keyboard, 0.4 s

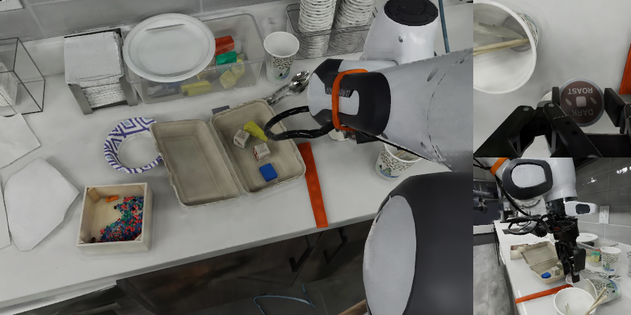R 260 686 465, 8 99 10, -99 9 -12, 50. Camera 802, 0 86 50, 100 0 0

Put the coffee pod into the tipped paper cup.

> d1 f16 w8 k5 e2 j1 x40
